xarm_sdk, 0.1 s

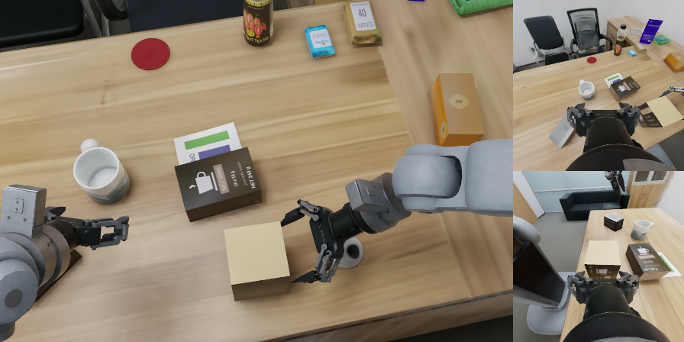R 341 -47 110, -4 71 -70, 100 1 -4, 102. L 436 240 236, 54 -20 -82, -34 -94 0, 102. Camera 113 49 1013, 40 -8 -91, -20 -98 0
right.set_servo_cartesian([341.5, -47.3, 109.8, -176.3, -45.1, 88.1])
right.set_gripper_position(850)
left.set_servo_cartesian([436.4, 240.3, 236.2, 179.8, -34.9, -20.0])
left.set_gripper_position(848)

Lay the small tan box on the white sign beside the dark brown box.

right.set_servo_cartesian([336.1, -41.8, 100.6, -179.8, -45.1, 87.1])
left.set_servo_cartesian([436.3, 240.5, 235.9, 179.8, -34.8, -19.9])
left.set_gripper_position(850)
